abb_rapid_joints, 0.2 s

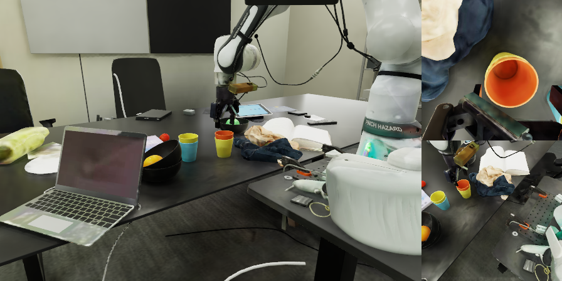R joints 7 26 6 -123 -6 149 4, 549 138 134, 0 0 -100, -23 97 0, 88. Camera -333 775 418, 80 -51 -30, -54 -84 0
MoveAbsJ [7.4,26.5,6.3,-122.9,-6.1,149.1,4.5], vmax, fine, tool0;
g_MoveTo 87.8;

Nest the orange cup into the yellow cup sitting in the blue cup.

MoveAbsJ [7.7,29.4,5.9,-121.8,-6.5,150.8,4.9], vmax, fine, tool0;
g_MoveTo 88.7;
